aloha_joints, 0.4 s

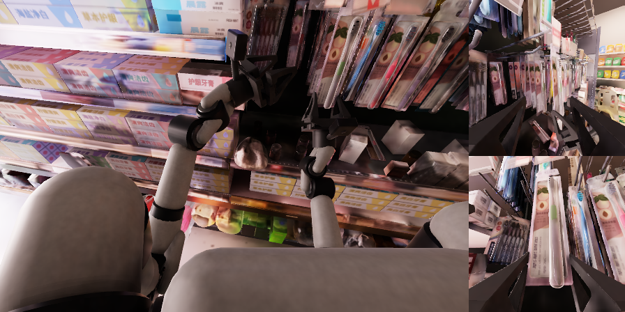R joints 23 -2 -2 -123 -6 -35 -6, 522 -178 316, 69 0 73, -1 -100 1, 54. L joints 3 13 -12 -144 28 29 -34, 493 -43 404, 41 -86 32, -90 -43 -1, 68. Torso joints 585. Base. Camera 64 62 563, 69 0 -72, 0 -100 0
[0.045, 0.224, -0.205, -2.509, 0.481, 0.510, -0.592, 0.76, 0.409, -0.043, -0.036, -2.153, -0.096, -0.605, -0.098, 0.60, 0.585, 0.000, 0.000, 0.000]

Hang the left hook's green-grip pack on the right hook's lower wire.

[0.045, 0.224, -0.205, -2.509, 0.481, 0.510, -0.592, 0.77, 0.382, -0.054, -0.029, -2.127, -0.096, -0.606, -0.097, 0.43, 0.585, 0.000, 0.000, -0.001]
